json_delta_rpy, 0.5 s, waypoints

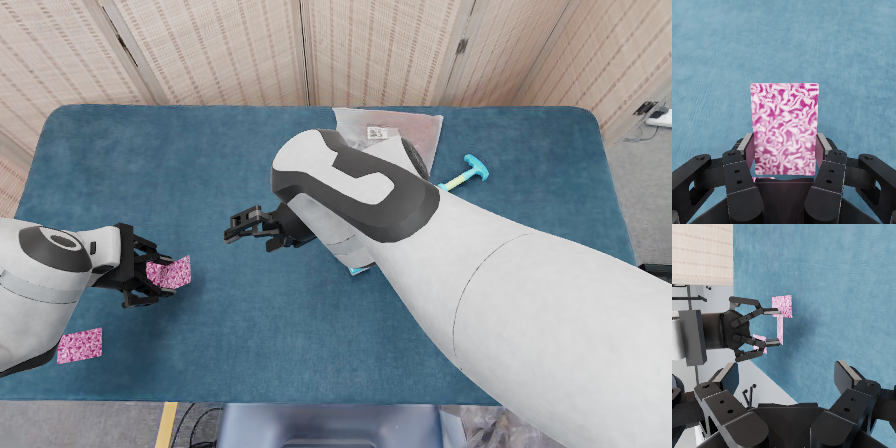R 455 130 205, -12 77 -63, 11 -62 -78, 85. L 426 318 80, 11 -47 -88, -98 -22 -1, 52. Camera 207 -26 864, 39 1 -92, 2 -100 -1

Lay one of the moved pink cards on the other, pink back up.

{"right": {"position": {"x": -7.7, "y": -23.4, "z": 11.5}, "rotation": {"roll": -1.3, "pitch": 0.6, "yaw": 1.6}}, "left": {"position": {"x": 13.3, "y": 64.9, "z": -20.8}, "rotation": {"roll": 19.7, "pitch": 4.5, "yaw": 0.6}, "grip": 0.15}}
